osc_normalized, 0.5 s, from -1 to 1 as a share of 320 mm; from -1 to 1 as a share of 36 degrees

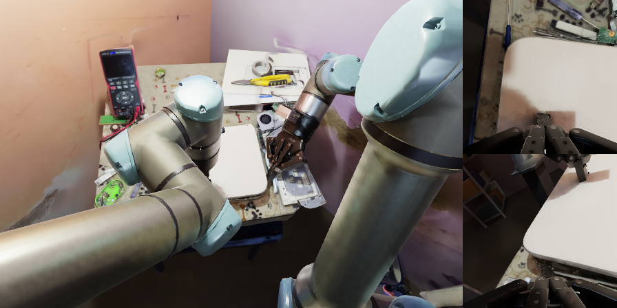R 366 -193 24, -64 54 -54, 77 45 -45, 0. L 365 -17 55, 0 0 -100, 99 12 0, 0. Camera 71 6 767, 44 -13 -89, -14 -99 8

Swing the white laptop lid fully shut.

[0.000, 0.000, 0.000, 0.000, 0.000, 0.000, 1.00, 0.001, -0.002, -0.027, 0.000, 0.000, 0.000, 0.99]
